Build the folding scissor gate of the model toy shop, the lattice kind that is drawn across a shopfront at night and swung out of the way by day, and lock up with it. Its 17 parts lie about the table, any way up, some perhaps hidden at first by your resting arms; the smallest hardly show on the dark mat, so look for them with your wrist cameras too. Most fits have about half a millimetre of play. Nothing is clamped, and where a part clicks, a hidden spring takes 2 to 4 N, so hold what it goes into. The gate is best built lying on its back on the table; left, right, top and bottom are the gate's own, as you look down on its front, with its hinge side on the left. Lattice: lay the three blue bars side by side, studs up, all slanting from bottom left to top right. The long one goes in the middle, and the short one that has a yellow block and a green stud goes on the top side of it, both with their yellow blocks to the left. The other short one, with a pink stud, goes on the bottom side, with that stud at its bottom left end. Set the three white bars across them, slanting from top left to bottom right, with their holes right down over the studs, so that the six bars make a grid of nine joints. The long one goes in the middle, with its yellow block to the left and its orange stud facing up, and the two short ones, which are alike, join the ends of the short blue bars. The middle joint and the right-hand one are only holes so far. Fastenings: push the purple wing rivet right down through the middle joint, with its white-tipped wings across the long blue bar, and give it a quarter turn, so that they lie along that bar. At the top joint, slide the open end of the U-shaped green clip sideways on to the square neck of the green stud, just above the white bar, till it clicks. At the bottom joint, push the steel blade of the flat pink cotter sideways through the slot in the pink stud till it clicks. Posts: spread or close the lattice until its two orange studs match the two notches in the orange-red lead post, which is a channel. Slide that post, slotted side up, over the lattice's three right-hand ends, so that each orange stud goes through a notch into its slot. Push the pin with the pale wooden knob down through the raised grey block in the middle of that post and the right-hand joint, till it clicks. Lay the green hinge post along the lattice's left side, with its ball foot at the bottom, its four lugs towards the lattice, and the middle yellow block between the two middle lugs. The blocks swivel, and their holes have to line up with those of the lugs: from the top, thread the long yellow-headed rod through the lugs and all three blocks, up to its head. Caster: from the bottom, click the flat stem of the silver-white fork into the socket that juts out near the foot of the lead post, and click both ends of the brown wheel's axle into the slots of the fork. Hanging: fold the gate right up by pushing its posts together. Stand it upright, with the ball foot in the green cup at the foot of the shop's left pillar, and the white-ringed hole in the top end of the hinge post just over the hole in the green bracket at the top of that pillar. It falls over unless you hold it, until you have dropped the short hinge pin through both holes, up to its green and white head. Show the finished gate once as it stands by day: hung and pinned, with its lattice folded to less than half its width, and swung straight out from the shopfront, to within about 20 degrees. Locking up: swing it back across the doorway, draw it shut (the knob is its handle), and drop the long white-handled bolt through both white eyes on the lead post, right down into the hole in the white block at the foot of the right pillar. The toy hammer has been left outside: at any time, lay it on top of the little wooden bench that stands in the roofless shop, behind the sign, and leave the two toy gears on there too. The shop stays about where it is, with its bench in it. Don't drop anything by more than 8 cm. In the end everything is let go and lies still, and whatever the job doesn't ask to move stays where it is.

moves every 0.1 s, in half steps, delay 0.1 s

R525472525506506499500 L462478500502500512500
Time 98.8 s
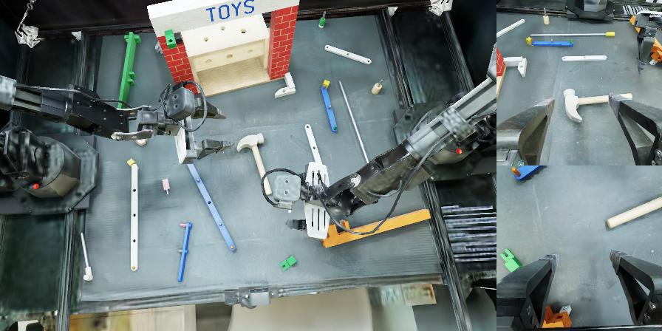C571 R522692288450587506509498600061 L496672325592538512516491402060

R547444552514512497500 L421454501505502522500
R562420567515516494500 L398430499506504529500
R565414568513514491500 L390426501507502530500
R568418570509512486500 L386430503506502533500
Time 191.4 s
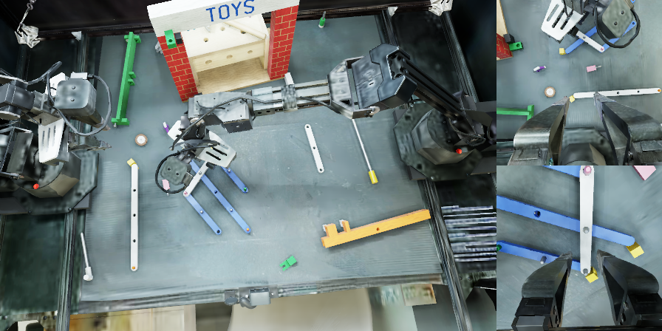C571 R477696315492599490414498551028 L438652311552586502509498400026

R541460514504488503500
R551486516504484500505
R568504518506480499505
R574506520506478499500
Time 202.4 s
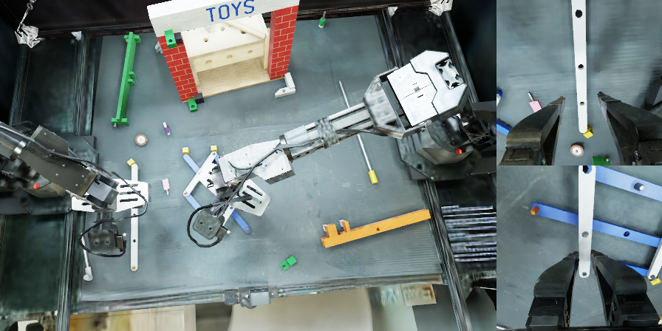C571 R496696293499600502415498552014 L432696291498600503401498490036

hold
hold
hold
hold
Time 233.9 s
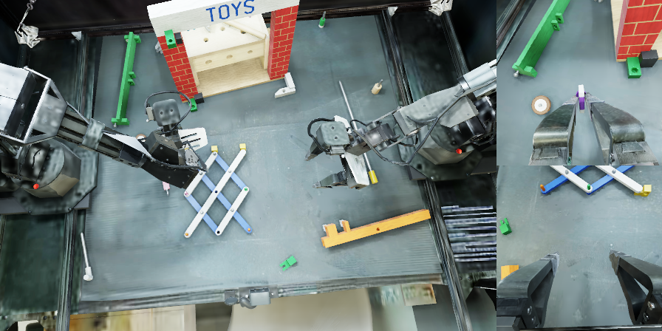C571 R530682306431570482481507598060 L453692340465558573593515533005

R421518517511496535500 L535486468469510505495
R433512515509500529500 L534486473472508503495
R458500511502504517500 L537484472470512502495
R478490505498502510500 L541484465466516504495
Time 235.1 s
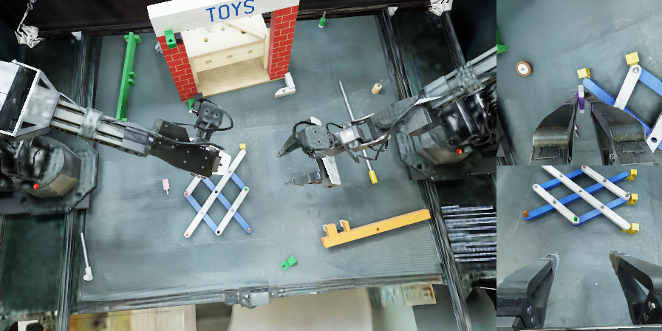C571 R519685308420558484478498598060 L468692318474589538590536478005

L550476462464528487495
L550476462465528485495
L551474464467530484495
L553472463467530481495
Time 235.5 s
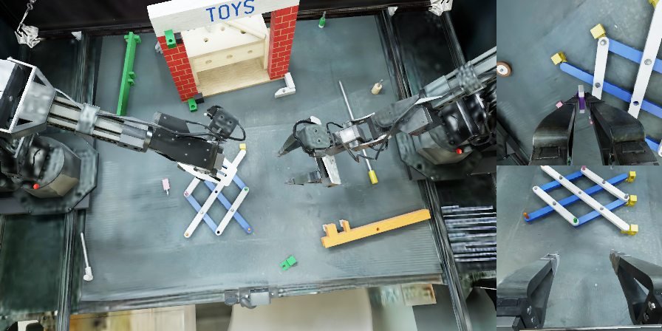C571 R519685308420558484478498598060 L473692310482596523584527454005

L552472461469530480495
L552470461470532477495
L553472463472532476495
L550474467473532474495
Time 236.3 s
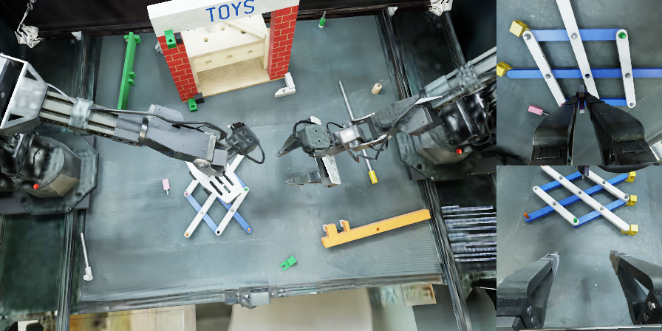C571 R519685308420558484478498598060 L483691298500600502567502426005

L516506496496504493495
L513508500497500495495
L509510500
L509508500
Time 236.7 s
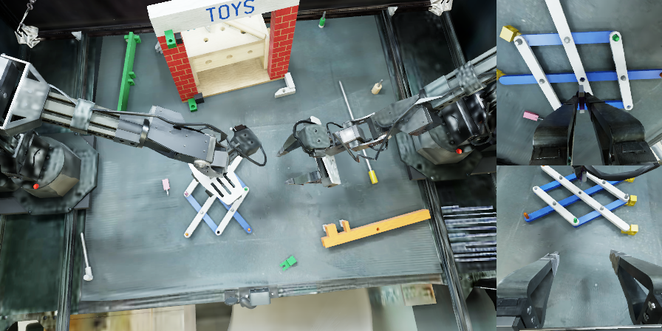C571 R519685308420558484478498598060 L484693298501600501566500425005

L509508500
L510508502
L510504502
L510498502
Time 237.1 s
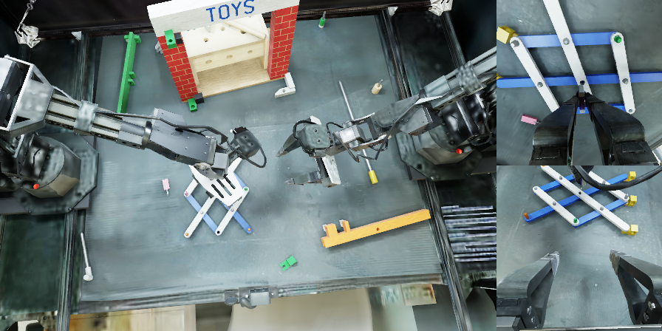C571 R519685308420558484478498598060 L484695298501600501566500425005

L510496502
L508496503
L507496501
L505496502
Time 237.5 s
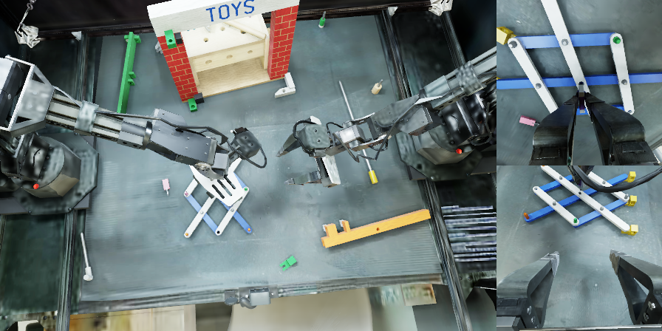C571 R519685308420558484478498598060 L484695297502600500567499425005

L505496502
L504496500
L504496500
L504496500
L503496501
L502496499
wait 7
L502502499
L501508497
L501508497
L499508498
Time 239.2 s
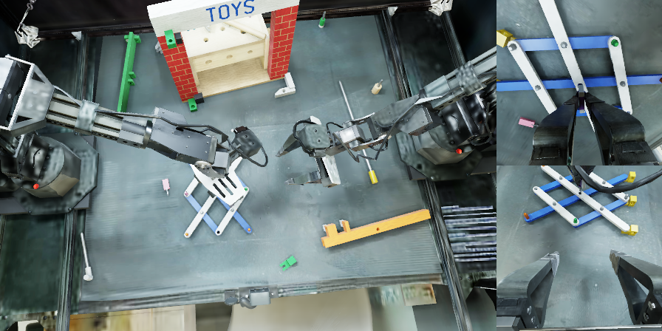C571 R519684308420558484478498598060 L485695298503600500567498426005

L497506499
L496506497
L496506497
L496506497
L496506497
L495506498
L495506498
L496506500
L496504500
L496504502
hold
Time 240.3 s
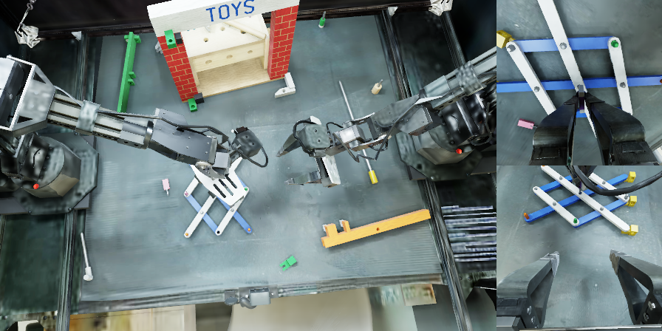C571 R519684308420558484478498598060 L485695298503600500567498426005

hold
hold
hold
L499502498
L496502497
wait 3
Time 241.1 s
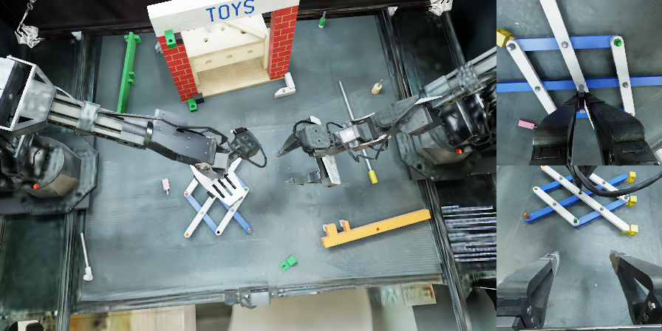C571 R519684308420558484478498598060 L485696298503600500567498426005

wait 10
L503498501500498500495
hold
hold
hold
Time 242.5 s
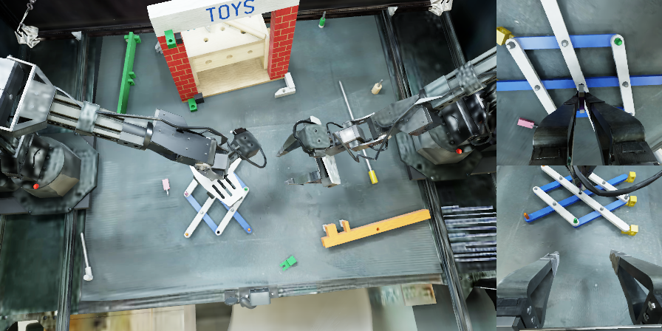C571 R519684308420558484478498598060 L484696297502600500567498426005

hold
L504498500
L504498500
L504498500
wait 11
L498504501
L499504498
L499506498
L498506501
L497506499
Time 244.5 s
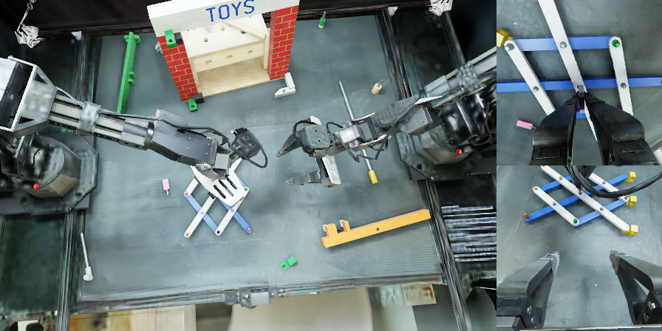C571 R519684308420558484478498598060 L485696297503600500567498426005

L496508500
L496510500
L496514500
L496514500
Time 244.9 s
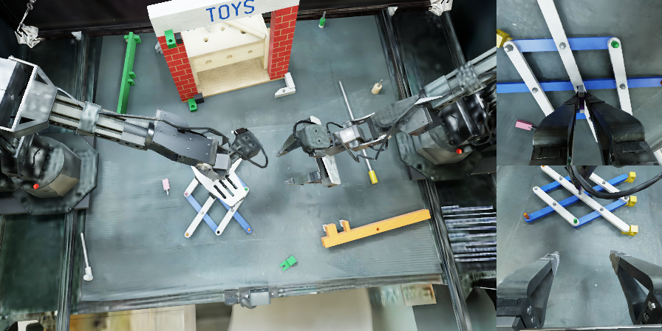C571 R519684308420558484478498598060 L486696297503600500567498426005

L494514501
L494514501
L494514501
L494514501
L494514501
L494514501
L494514501
L494514501
L494514501
L494514501
L494514501
L494514501
L494514501
L494514501
L494514501
L494514501
L489514501
L487514500
L488514502
L489512501
L489514501
L489514501
L489514501
L488514502
L488514502
L489512501
L489512501
L489512501
L489512501
L489512501
L489512501
L489512501
L489512501
L489512501
L489512501
L487512500
L483512502
L483512502
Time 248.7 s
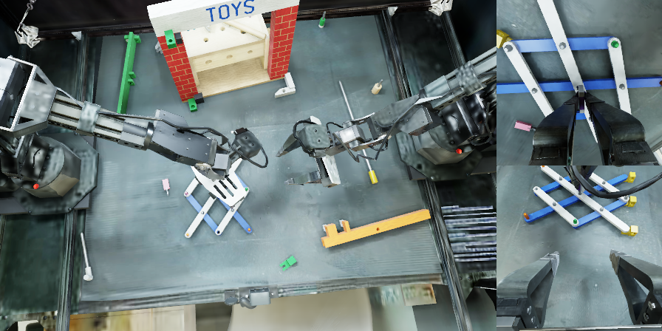C571 R519684308420558484478498598060 L486696297505600500567497426005

L483512502
L488510502
L488510502
L488510502
L488510502
L488510502
L487510500
L487510500
L487510500
L486510503
L486510503
L488510502
L488510502
L488510502
L488510502
L488510502
L489510506
L491510509
L490510507
L490510507
L490510507
L490510507
L489512508
L489512508
L490510507
L490510507
L490510507
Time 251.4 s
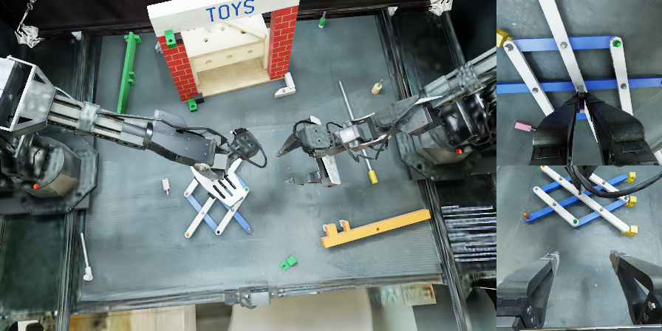C571 R519684308420558484478498598060 L485697297504600500567497426005

L490510507
L496502505
hold
hold
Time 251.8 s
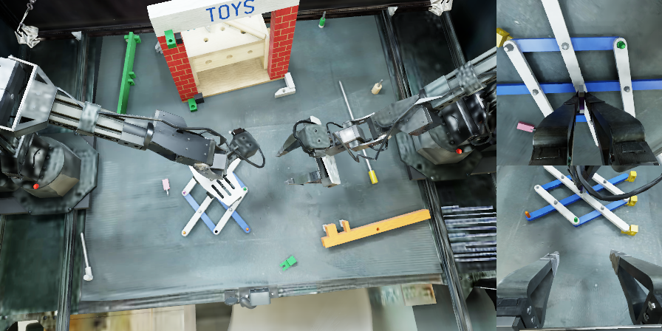C571 R519684308420558484478498598060 L484698298503600500567498426005

hold
L502504499
L504508495
L504508495
L506510495
L508510494
L508506494
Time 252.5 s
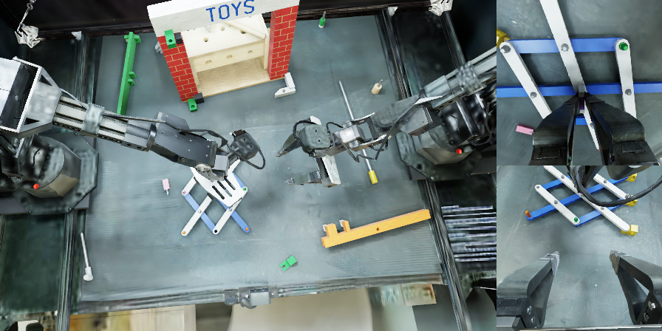C571 R519684308420558484478498598060 L484700298502600500567499426005

L508502494
L508502494
L508502494
L508502494
L507502492
L507502492
L507502492
L505502493
L507502492
L507502492
L505502493
L507502492
L507502492
L507502492
L505502493
L507502492
L505502493499516498495
L505502493499530498495
L505502493499540498495
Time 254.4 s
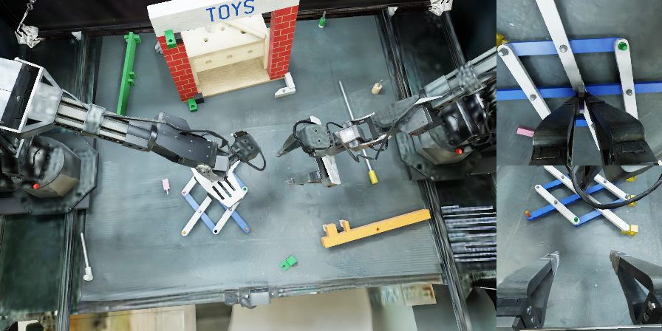C571 R519684308420558484478498598060 L484700298502600500561498421005

L504502491499544498495
L504502491501544497495
L503502492501544497495
L503502492499544498495
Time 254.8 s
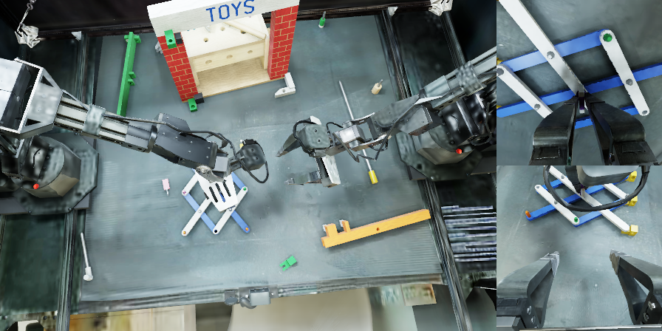C571 R519684308420558484478498598060 L484700298502600499538498408005

L501500493499544498495
L500500491500544500495
L500500491500544500495
L498500492500544500495
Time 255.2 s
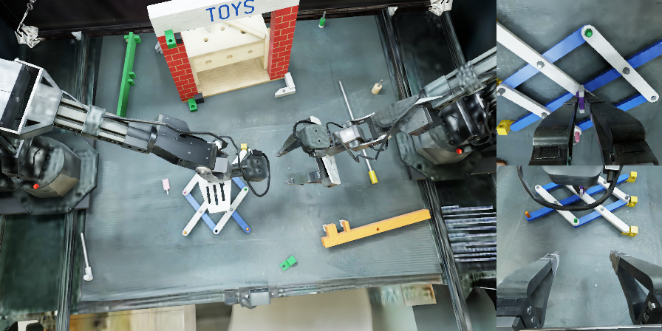C571 R519684308420558484478498598060 L483700297502600498512498401005

L496502493500544500495
L496500493500546500495
L495500491500546500495
L494500492500544500495
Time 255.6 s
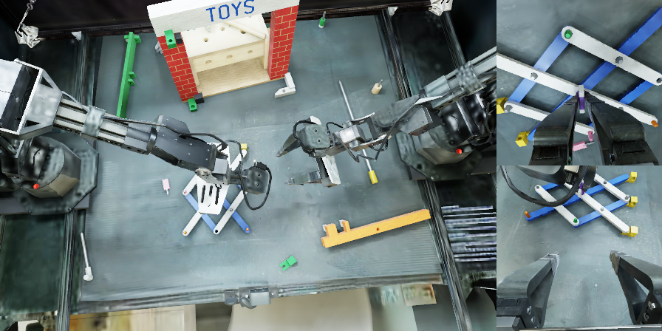C571 R519684308420558484478498598060 L483700297502600498484498401005

L496500493499544498495
L495500494500544500495
L495502494500544500495
L492500493500544500495
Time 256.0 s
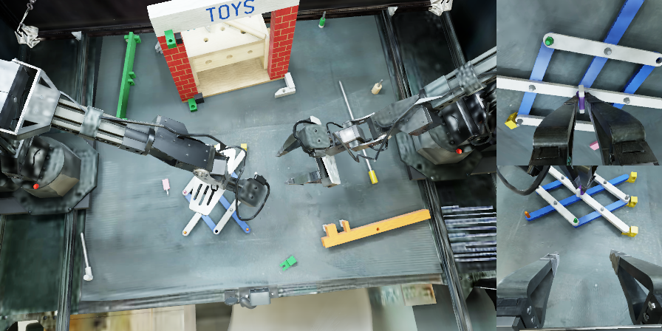C571 R519684308420558484478498598060 L482700297502600497458498409005

L492500493500544500495
L493500495500544500495
L493500495501544502495
L493500495499544503495
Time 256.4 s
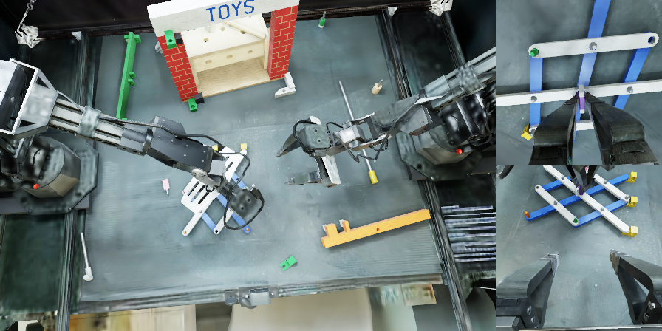C571 R519684308420558484478498598060 L481700298501600497435499424005

L490500494499544503495
L490500494499528503495
L492500493500512500495
L490500494
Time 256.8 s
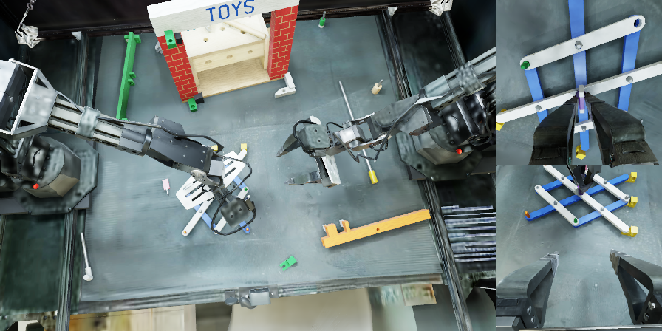C571 R519684308420558484478498598060 L481700298501600497422499437005

L492500493
L492500493
L492500493
L493500495499500503514
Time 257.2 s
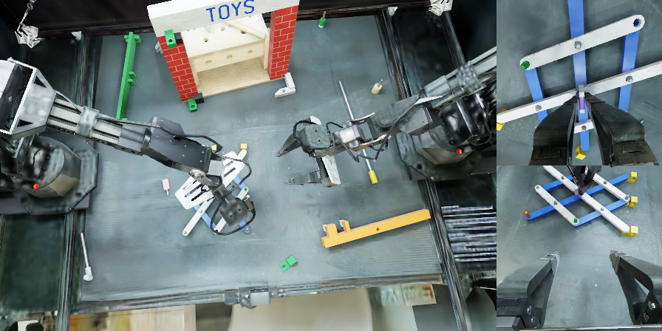C571 R519684308420558484478498598060 L481700298501600497422499437005

L493502495499500503513
L498500496500500500510
L505496497
L505496497
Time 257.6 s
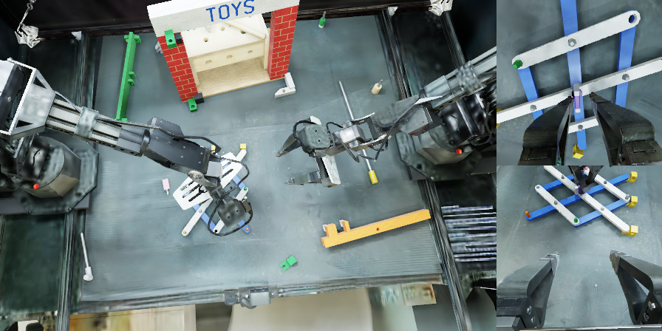C571 R519684308420558484478498598060 L479701298500600497422498438017

L505496497
L504496498
L504496498
L504496498
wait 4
R505504470502492490496
R509512439503484480500
R509512427503482480500
R509514418504480478493
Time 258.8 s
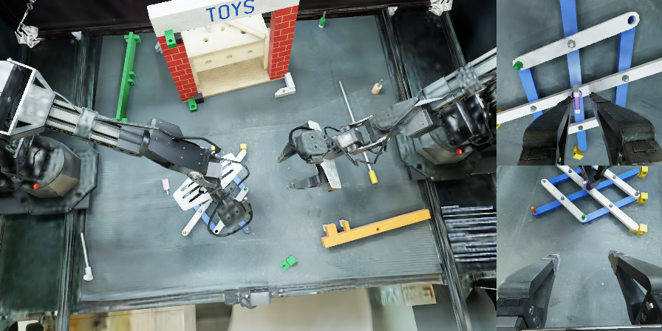C571 R519686302426564480472498596057 L479701298500600497422498438017

R511518418507478474494
R510518425508480476500
R511516422510480477494
R512518419509482475494
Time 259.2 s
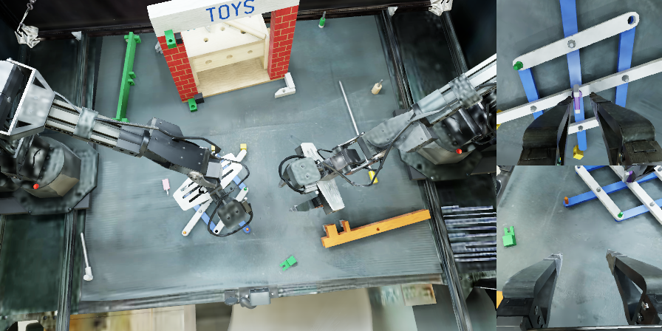C571 R521689289438575475462499592050 L479701298500600497422498438017

R512518424510482477500
R512516419511482478500
R512516419513484477500
R513516421513484477500
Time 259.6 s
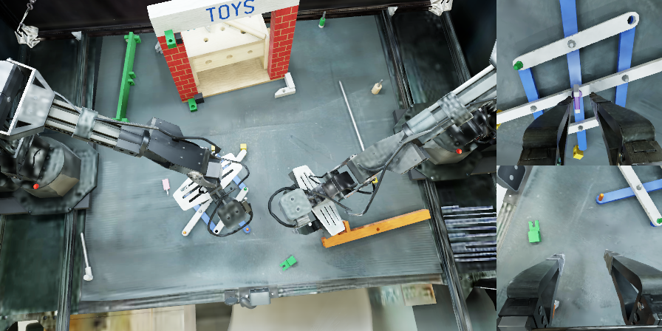C571 R523692276452584475453499588046 L479701298500600497422498438017

R509510448509488486500
R508506455508490489500
R506506459508492489500
R506506456508492489500
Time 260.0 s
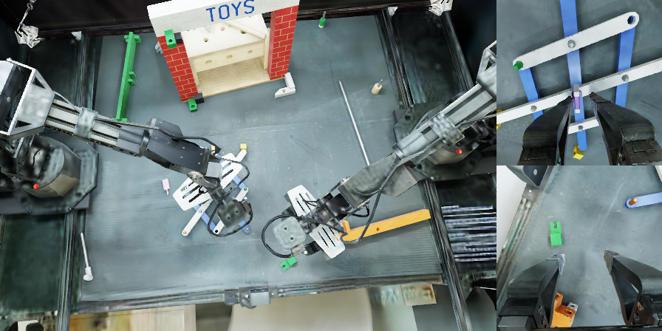C571 R524694268460589478448498585046 L479701298500600497422498438017

R507504462507492492500
R507502467505494493500
R506502472503496494500
R505502475503496496500
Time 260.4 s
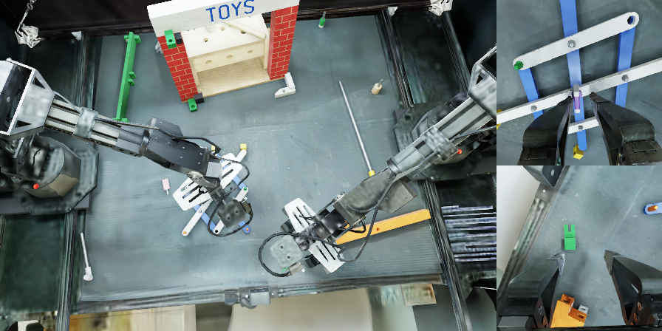C571 R525695263465592480445498583046 L479701298500600497422498438017

R505500475503496496500
R505500475503496496500
R508500476503496496500
R506498481
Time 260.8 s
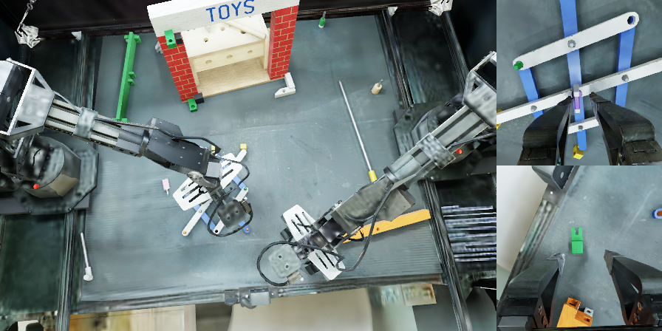C571 R525696260468593481444497583046 L479701298500600497422498438017

R504498487
R503496492
R503496492
R503496492
R503496492
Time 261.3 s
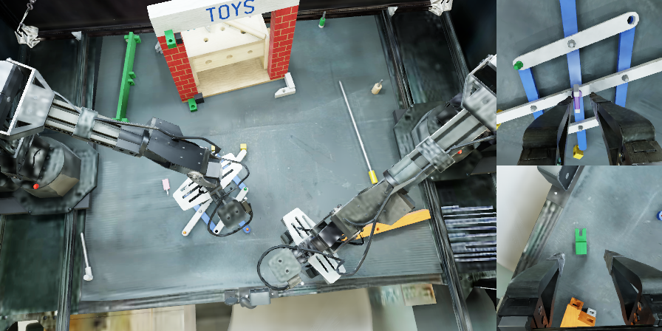C571 R525696259468593481443497582046 L479701298500600497422498438017

R503498496
hold
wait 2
R498512501500496500500
R496522502500494500500
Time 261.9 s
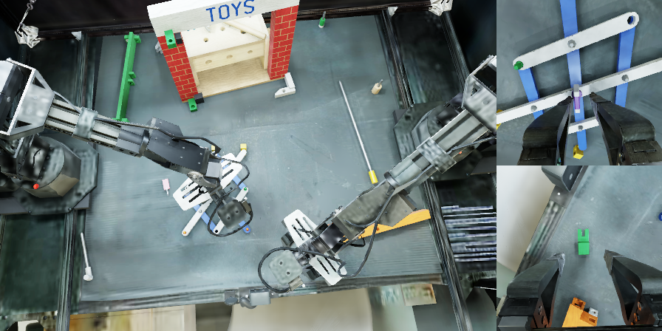C571 R526696259468593481443497582046 L479701298500600497422498438017

R495524503500494500500
R497526506
R497524508
R499524512
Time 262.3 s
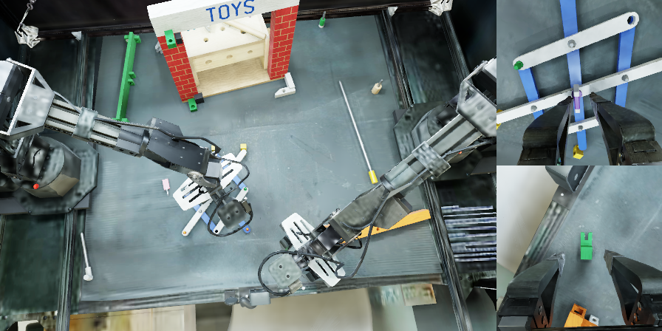C571 R525699257468593479440498580046 L479701298500600497422498438017

R502526512
R502528512
R502528512
R502522512
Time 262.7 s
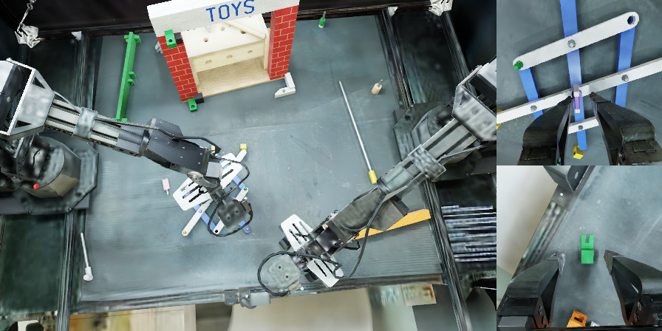C571 R525702257468593479440498580046 L479701298500600497422498438017

R502514512
R502510512
R503510514
R503510514
R500510513
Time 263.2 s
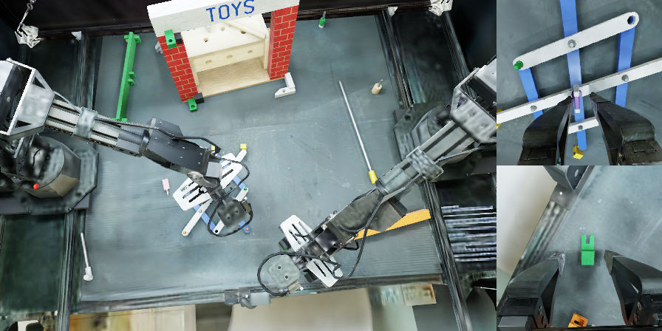C571 R525703257469593479440498580046 L479701298500600497422498438017

R501508511
R499504507502500499463
R500502504502500499463
R499502503502500499476
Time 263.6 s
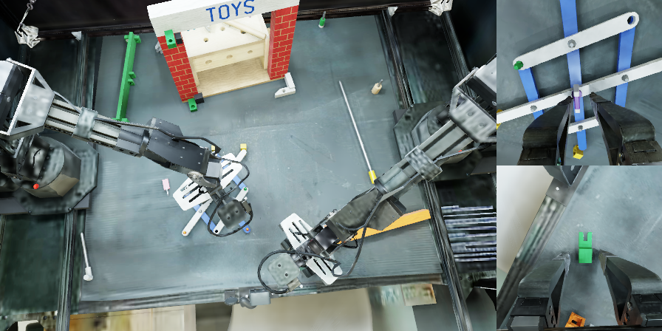C571 R525703259469593480440497580016 L479701298500600497422498438017

R499500503500500500494
R499500503500500500494
R498500501500500500494
hold
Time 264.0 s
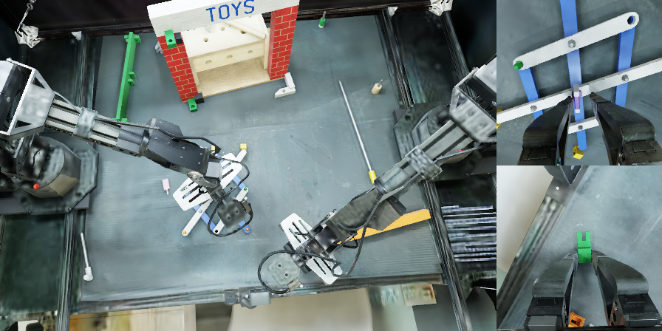C571 R525703259469593480440497580015 L479701298500600497422498438017

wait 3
L500490500
L500478500
L502462499
L502452499
L503452505497488499500
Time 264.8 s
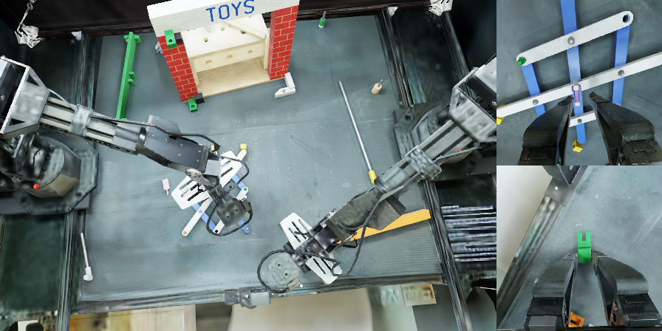C571 R525703259469593480440497580015 L479695298500600497422498438017

L504456512496476500500
L505472513496464500500
L507484517495456498500
L505494513493454499500
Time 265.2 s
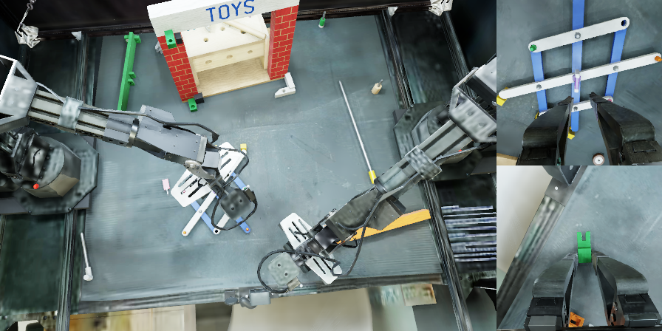C571 R525703259469593480440497580015 L480690298500600495435496424017

L506496512493454499500
L507498514493454499500
L507500514493454499500
L507502517493454499500
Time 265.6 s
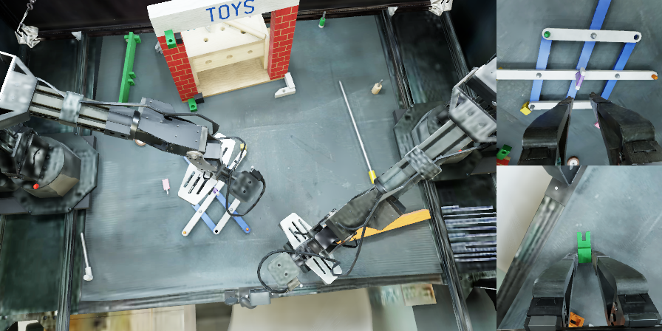C571 R525703259469593480440497580015 L481690299502600491459493409017

L507502517493452499500
L504504516492452502500
L504504516492454502500
R502478499 L504506516493454504505
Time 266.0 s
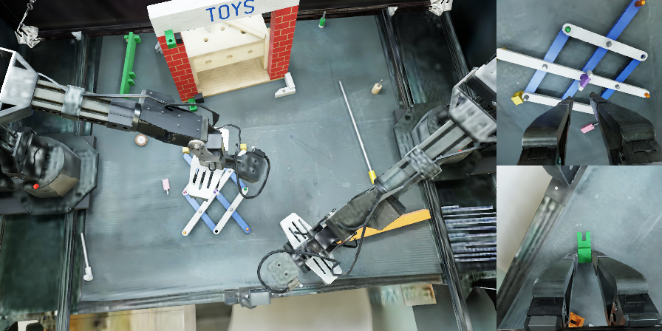C571 R525703259469593480440497580015 L482689300505599487486488402017

R501456502 L504506516493454504505
R493438508499510498490 L501508515493454504500
R481422512497520499490 L504508516493454504500
R472434519496534497490 L502510517493454504500
